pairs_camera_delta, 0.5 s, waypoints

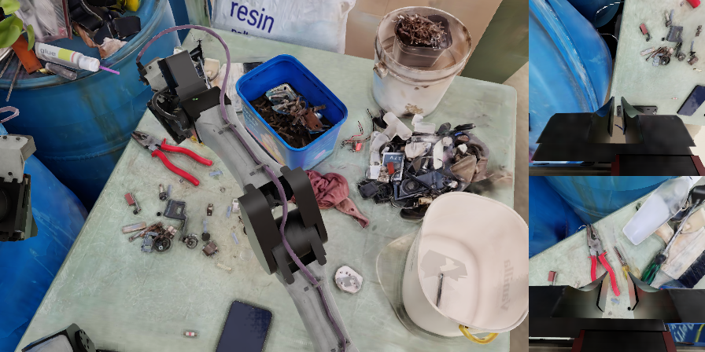R -180 -110 900, -46 -10 88, 71 -65 29, 36. L -389 85 680, 5 9 100, 99 9 -5, 13. Camera 815, 0 -49 -87

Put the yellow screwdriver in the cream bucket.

R: position x=+21 y=+0 z=+22 rotation rx=-0.1 ry=-2.7 rz=-11.4 grip=+1 | L: position x=+0 y=+0 z=+0 grip=-1
